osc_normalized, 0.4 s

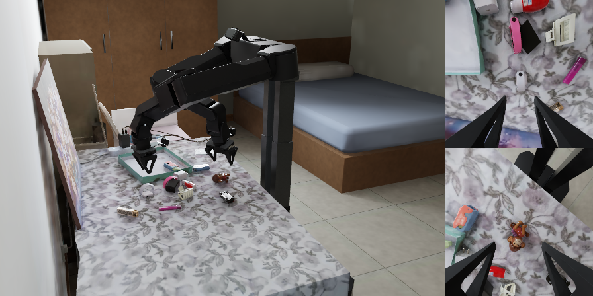R 261 15 92, -21 -14 -97, -54 84 0, 79. L 586 24 112, -8 -1 -100, -14 99 0, 46. Base. Camera 968 1666 803, -37 -86 -34, -92 39 0

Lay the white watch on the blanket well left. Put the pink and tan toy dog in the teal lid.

[0.005, 0.003, -0.024, 0.016, -0.007, 0.000, -0.59, 0.007, 0.009, 0.000, -0.009, 0.001, 0.009, 0.05, 0.000, 0.000, 0.000]
